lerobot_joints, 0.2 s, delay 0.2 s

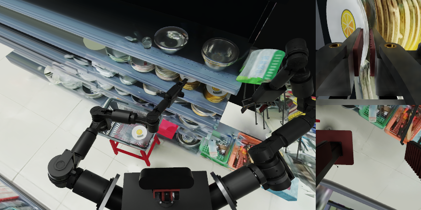R joints -58 11 126 -108 128 143 69, 322 -464 148, -2 1 -100, 1 -100 -1, 86. L joints 10 85 -21 -90 -3 71 10, 567 -148 104, 79 -55 -25, -21 15 -97, 8. Camera -95 13 962, 50 1 -86, -2 -100 -3
{"right_j1.pos": -58.3, "right_j2.pos": 10.7, "right_j3.pos": 126.3, "right_j4.pos": -107.8, "right_j5.pos": 127.8, "right_j6.pos": 142.6, "right_j7.pos": 68.7, "right_grip.pos": 100, "left_j1.pos": 9.6, "left_j2.pos": 85.0, "left_j3.pos": -21.0, "left_j4.pos": -90.0, "left_j5.pos": -2.8, "left_j6.pos": 71.0, "left_j7.pos": 9.7, "left_grip.pos": 9}

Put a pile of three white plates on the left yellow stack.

{"right_j1.pos": -58.3, "right_j2.pos": 10.7, "right_j3.pos": 126.3, "right_j4.pos": -107.8, "right_j5.pos": 127.8, "right_j6.pos": 142.6, "right_j7.pos": 68.7, "right_grip.pos": 100, "left_j1.pos": 9.3, "left_j2.pos": 85.4, "left_j3.pos": -20.9, "left_j4.pos": -88.2, "left_j5.pos": -3.5, "left_j6.pos": 69.6, "left_j7.pos": 9.7, "left_grip.pos": 25}
